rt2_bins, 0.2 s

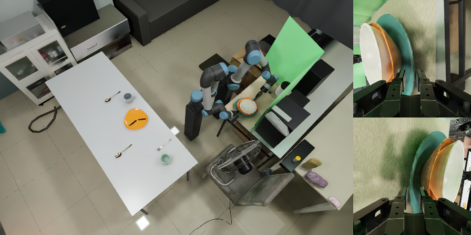R -356 -275 53, 0 77 -64, -1 64 77, 20. L -346 1 54, -7 -76 -65, 6 64 -76, 20. Camera -797 1162 2086, 35 -29 -89, -64 -77 -1

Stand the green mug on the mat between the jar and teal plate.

0 127 121 135 128 128 128 197 129 135 134 128 128 128 197
